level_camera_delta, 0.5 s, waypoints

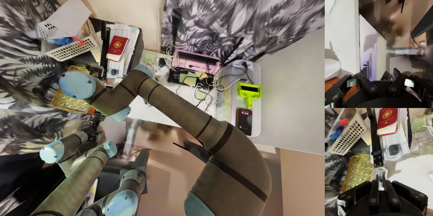R -305 524 223, -31 87 37, 92 37 -9, 14. L -385 723 11, 8 93 36, -19 37 -91, 87. Camera 720, 7 98 20, 100 -7 0

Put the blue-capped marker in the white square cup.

R494540506500500502486 L500500500500500500499
